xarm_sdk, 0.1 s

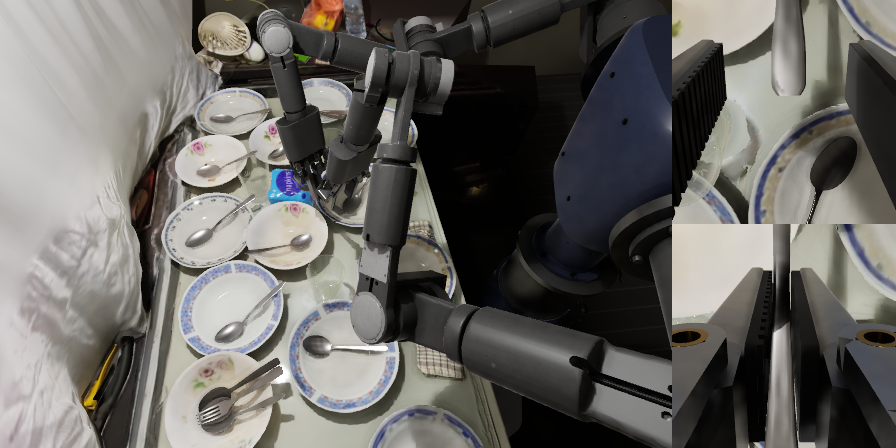R 523 -42 168, -22 17 -96, -62 -79 0, 6. L 460 9 231, 18 -14 -97, -62 -79 0, 42. Camera 344 493 850, 14 -56 -82, -97 -24 0
right.set_servo_cartesian([523.4, -42.1, 168.2, -180.0, 16.2, -38.0])
right.set_gripper_position(72)
left.set_servo_cartesian([460.3, 8.9, 231.0, -179.9, -12.9, -38.2])
left.set_gripper_position(479)

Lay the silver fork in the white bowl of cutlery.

right.set_servo_cartesian([523.5, -42.3, 168.2, -180.0, 16.2, -38.0])
right.set_gripper_position(0)
left.set_servo_cartesian([463.3, 6.5, 208.2, -179.4, -13.3, -38.4])
left.set_gripper_position(347)
